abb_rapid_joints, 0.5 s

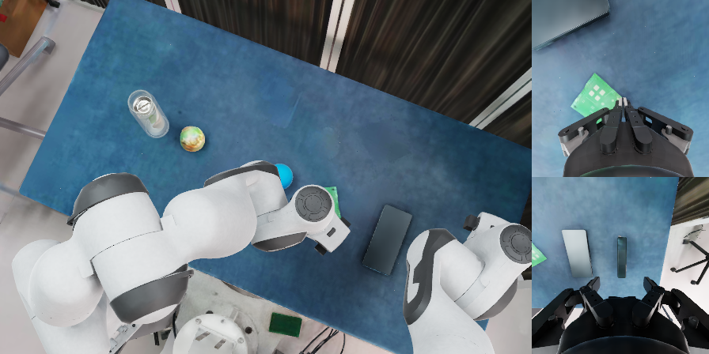R joints -32 10 17 -134 -8 138 -63, 476 -378 127, -10 -1 -100, 16 -99 0, 85. L joints -30 23 -6 -136 5 161 16, 407 -52 26, 2 -2 -100, -98 19 -2, 1. Camera 218 -64 1473, 16 11 -98, 53 -85 -1
T_ROB_R: MoveAbsJ [-31.6,10.1,17.2,-133.7,-7.5,137.9,-62.9], vmax, fine, tool0;
T_ROB_R: g_MoveTo 84.9;
T_ROB_L: MoveAbsJ [-29.6,23.3,-5.9,-136.5,4.7,161.1,16.3], vmax, fine, tool0;
T_ROB_L: g_MoveTo 1.5;

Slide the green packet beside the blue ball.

T_ROB_R: g_MoveTo 85.0;
T_ROB_L: MoveAbsJ [-22.1,21.8,-11.1,-142.1,-0.5,163.5,23.9], vmax, fine, tool0;
T_ROB_L: g_MoveTo 0.3;
